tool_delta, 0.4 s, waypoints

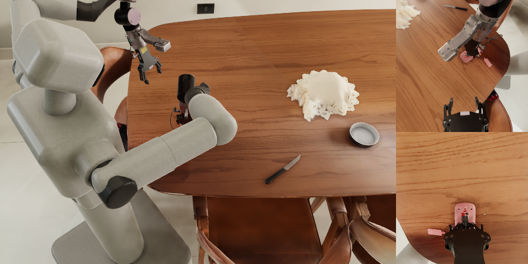R -42 1126 857, 0 99 15, 100 0 -4, 0. L -182 1005 1015, 27 94 -21, -60 0 -80, 70. Camera 1162, 0 81 59, 100 0 0

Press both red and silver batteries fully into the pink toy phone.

R503501486500501500500 L500500500500500500501
